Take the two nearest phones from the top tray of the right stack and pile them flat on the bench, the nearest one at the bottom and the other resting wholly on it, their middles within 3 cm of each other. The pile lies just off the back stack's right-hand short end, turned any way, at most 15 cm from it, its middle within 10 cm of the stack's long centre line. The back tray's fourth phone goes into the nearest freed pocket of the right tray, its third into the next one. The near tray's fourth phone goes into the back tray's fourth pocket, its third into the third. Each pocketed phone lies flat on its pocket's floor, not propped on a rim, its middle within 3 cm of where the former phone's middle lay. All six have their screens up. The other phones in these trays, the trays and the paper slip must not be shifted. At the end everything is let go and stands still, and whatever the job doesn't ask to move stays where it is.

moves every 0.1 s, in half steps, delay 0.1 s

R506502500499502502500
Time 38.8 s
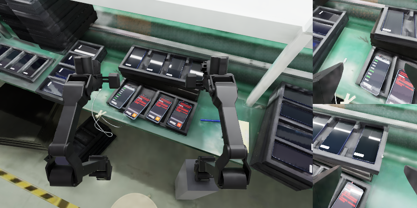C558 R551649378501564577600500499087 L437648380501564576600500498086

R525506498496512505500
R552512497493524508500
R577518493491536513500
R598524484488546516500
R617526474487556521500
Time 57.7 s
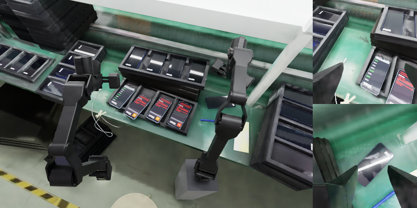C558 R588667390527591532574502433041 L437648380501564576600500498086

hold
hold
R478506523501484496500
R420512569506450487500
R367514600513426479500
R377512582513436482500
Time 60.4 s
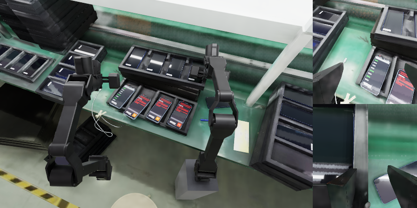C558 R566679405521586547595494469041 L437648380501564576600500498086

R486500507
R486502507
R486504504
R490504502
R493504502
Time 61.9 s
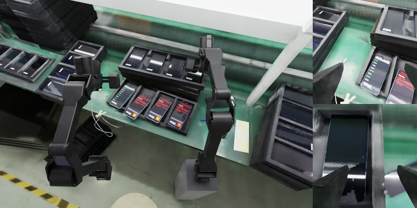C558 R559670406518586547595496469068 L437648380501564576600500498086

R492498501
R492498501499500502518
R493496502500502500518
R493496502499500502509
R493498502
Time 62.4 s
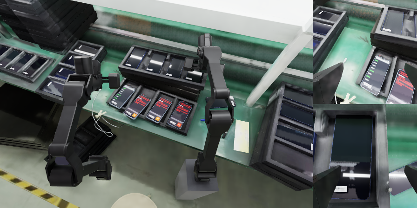C558 R557669406518587546595497469087 L437648380501564576600500498086

R492498501
R492498501500500503500
R492498501
R492496501
R490496502
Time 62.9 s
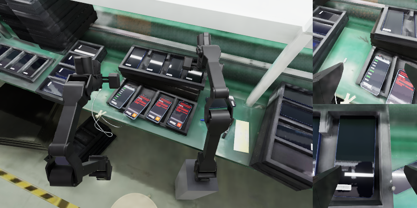C558 R555668406516588546595499469087 L437648380501564576600500498086

R493500502
hold
hold
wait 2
R493508502497502503500
R485512505497504503500
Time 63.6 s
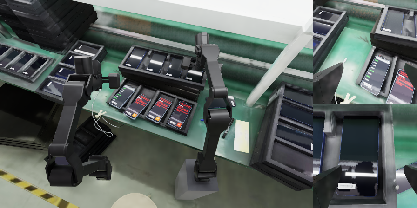C558 R553668407516588545595499469087 L437648380501564576600500498086

R478516507497506503500
R479516506496506502500
R483518504
R484518507499504502500
R492522503
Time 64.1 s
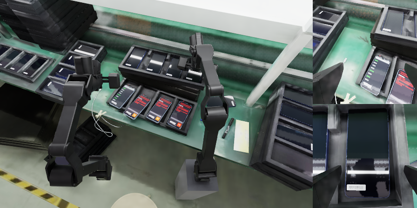C558 R549672408516589542594499465087 L437648380501564576600500498086

R497526500
R498528499
R500526500
R500522500
R500520500
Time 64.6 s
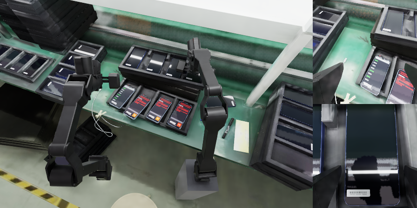C558 R548678408516589542593500464087 L437648380501564576600500498086

R498510499
hold
hold
hold
R500500500498500499472
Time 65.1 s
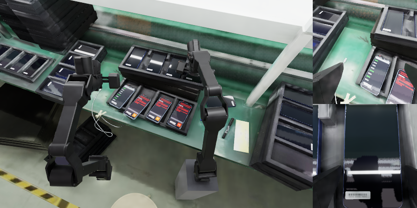C558 R548679408516589542593500464087 L437648380501564576600500498086

R500500500500500500472
R500502500500500500484
R503502500500500500486
R503500500500500500486
R501502498498500499486
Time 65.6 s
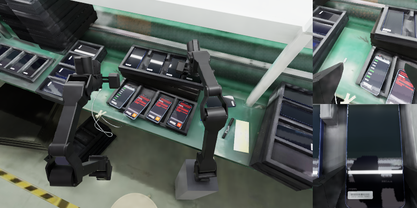C558 R548679408516589542593500465073 L437648380501564576600500498086

R501490498
R500480500
R500466500
R497454503
R496446502
R497446500506500500490
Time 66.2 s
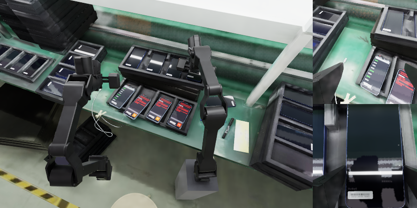C558 R548672408517590541593499464073 L437648380501564576600500498086

R514448480506500500490
R531452461
R540452450
R539452449
R522470469
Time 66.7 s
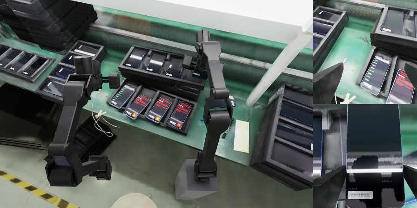C558 R556661399517589542593499464073 L437648380501564576600500498086

R505488491
R496498502
R497496503
R497494500
R497496500
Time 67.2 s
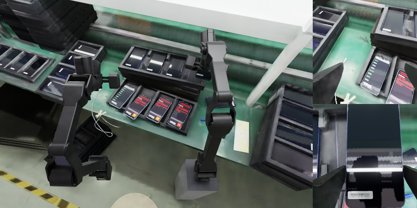C558 R556660398517589542593499464073 L437648380501564576600500498086

hold
hold
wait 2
R519498490500506500490
R566496459500524500490
R623492415499548502490
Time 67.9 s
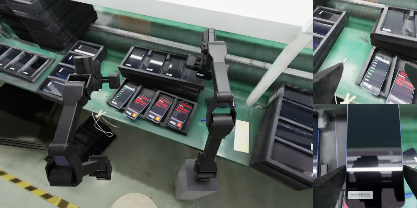C558 R561659395519589542591500459073 L437648380501564576600500498086

R655494372499566502490
R655500338500576503490
R635510321500578503490
R602514326499572502490
R566516356500558500490
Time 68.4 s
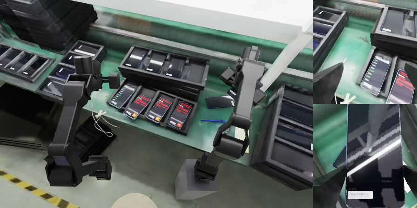C558 R596659356538590522550500413073 L437648380501564576600500498086

R533514410500536500490
R511506462500516500490
R502502491
hold
hold
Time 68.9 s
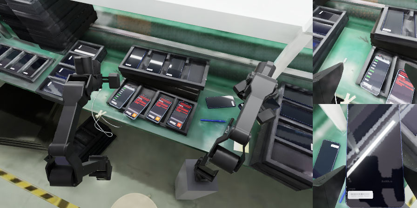C558 R600660345542590516535501406073 L437648380501564576600500498086

hold
R512504495500504500490
R538514477500520500490
R573528452500540500490
R596540425499556502490
R607548397499566502490
R604550376500572500490
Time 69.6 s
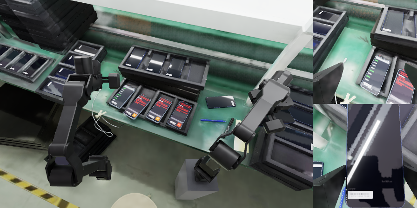C558 R618667331544590500500500400073 L437648380501564576600500498086

R590552367500570500490
R570546373500562500490
R547538393500550500490
R525524431502530501490
R508510472502512501490
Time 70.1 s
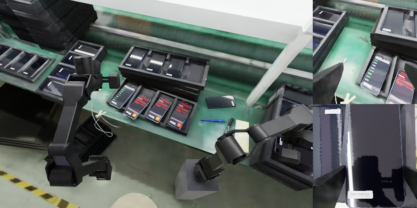C558 R635678303539590479453500412073 L437648380501564576600500498086

R501502496
hold
hold
hold
R500510500
R500520500498500499490
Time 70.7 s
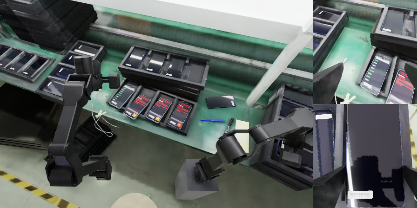C558 R635678302539590480452501412073 L437648380501564576600500498086

R500526500
R500524500
R501524498
R501524498
R500522500
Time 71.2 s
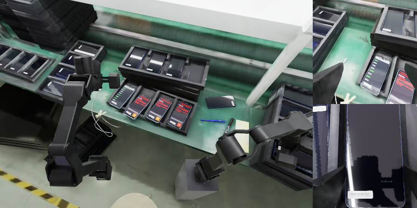C558 R635685302539590479452500412073 L437648380501564576600500498086

R500522500
R500518500
R501516498
R501508498
hold
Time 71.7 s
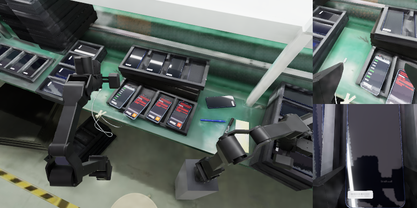C558 R635689303540590479452501412073 L437648380501564576600500498086

R497500497497500500514
R495502496499500502509
R497502495499500502506
hold
R498488499
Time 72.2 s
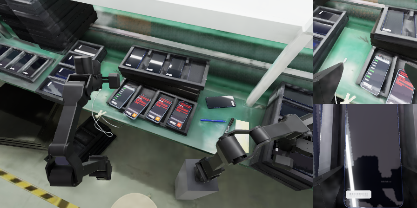C558 R635689302539589479452500412078 L437648380501564576600500498086

R498476499
R511458502502500501507
R520450504503500503507
R542442510505500507500
R558442513505500512500
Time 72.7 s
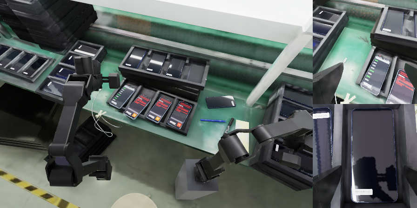C558 R638680302538590480452500412085 L437648380501564576600500498086

R561446515505498512500
R556450514505498510500
R532472509503498505500
R509492502
hold
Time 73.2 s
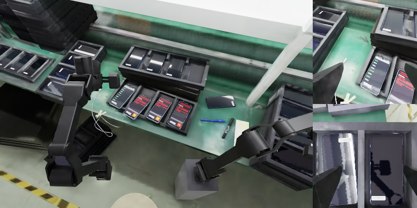C558 R649670305531594483453500412085 L437648380501564576600500498086

hold
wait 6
R501516493497502510500
R504546477488502529500
R505554473487502534500
R502530483492502519500
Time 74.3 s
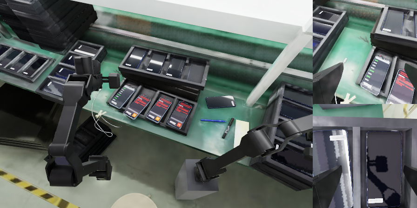C558 R650677302516596477453487413085 L437648380501564576600500498086

R501506496
hold
hold
hold
R500510500
R500520500
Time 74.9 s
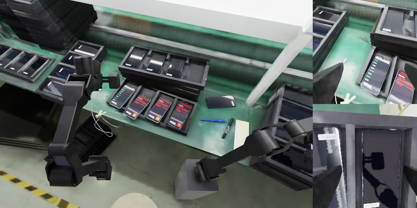C558 R650678302514596476453485413085 L437648380501564576600500498086

R498524499
R497522497
R497522495
R495520493
R498516496
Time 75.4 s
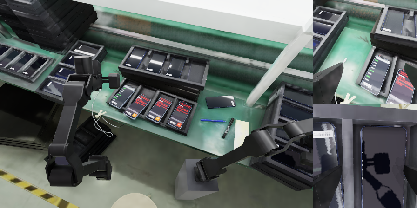C558 R649684301514596476453486413085 L437648380501565576600500498086

R498514499
R498516499
R498516499
R500508500
R500504500
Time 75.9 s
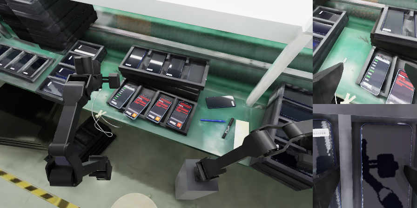C558 R649687301515596477453486413086 L437648380501565576600500498086

R502500504
R502502510
R505500510
R505500510
R503500508
